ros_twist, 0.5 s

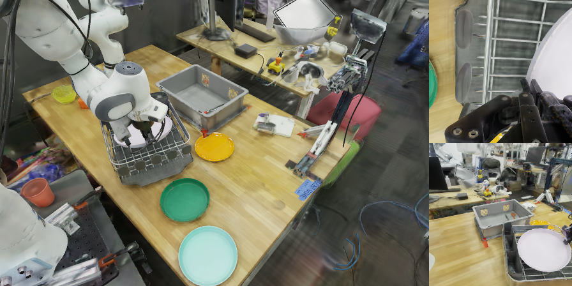R 426 175 145, 5 16 -99, 13 98 17, 7. Camera 200 -510 822, 44 55 -71, 78 -62 0

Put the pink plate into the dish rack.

twist: {linear: {x: 0.000, y: -0.001, z: -0.004}, angular: {x: -0.01, y: 0.01, z: 0.00}}
gripper: {position: 0.024}
